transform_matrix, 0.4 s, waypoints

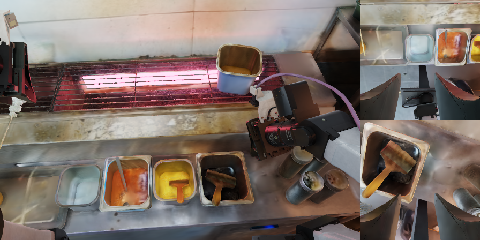R 240 -212 249, 46 21 -86, 33 -94 -5, 46. L 278 329 456, 47 -3 -88, 0 -100 3, 46. Camera -63 19 850, 56 -3 -83, -5 -100 0
right matrix: 0.824 0.327 0.462 0.240 0.259 -0.944 0.206 -0.212 0.504 -0.050 -0.862 0.249; gripper: 0.046
left matrix: 0.884 0.003 0.467 0.278 0.017 -1.000 -0.026 0.329 0.466 0.031 -0.884 0.456; gripper: 0.046

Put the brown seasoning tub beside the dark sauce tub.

right matrix: 0.455 0.816 0.356 0.338 0.801 -0.550 0.236 -0.190 0.389 0.178 -0.904 0.344
left matrix: 0.884 0.002 0.467 0.278 0.017 -0.999 -0.027 0.329 0.467 0.032 -0.884 0.456
